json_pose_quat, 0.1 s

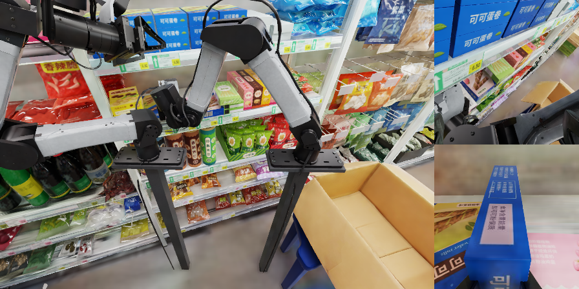R 247 211 49, 93 31 -20, 32 -95 1, 24. L 86 191 283, 72 -58 -39, -44 -81 39, 89. Camera -426 0 419, 76 4 -65, 4 -100 -2
{"right": {"position": [0.247, 0.211, 0.049], "rotation": [0.097, -0.763, -0.127, -0.626], "gripper": 0.024}, "left": {"position": [0.086, 0.191, 0.283], "rotation": [0.292, 0.828, -0.101, 0.468], "gripper": 0.089}}

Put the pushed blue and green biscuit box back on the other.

{"right": {"gripper": 0.017}, "left": {"position": [0.086, 0.191, 0.284], "rotation": [0.293, 0.828, -0.101, 0.468]}}
